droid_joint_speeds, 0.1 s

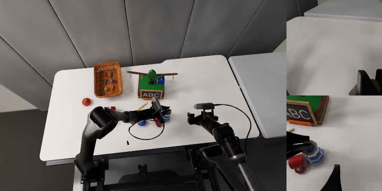R joints 8 36 -23 -1 42 9, 192 -265 212, 67 10 -74, 4 -99 -10, 70. L joints -49 120 -55 30 -48 -10, 265 -145 126, 26 -92 -29, -96 -28 2, 13. Camera -80 21 982, 47 -3 -88, -9 -100 -1

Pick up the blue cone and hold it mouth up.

[0.14, 0.63, -0.44, 0.54, 0.16, 0.96, 0.31, 0.01, -0.32, 0.14, -0.22, 0.06, -0.46, 1.00]
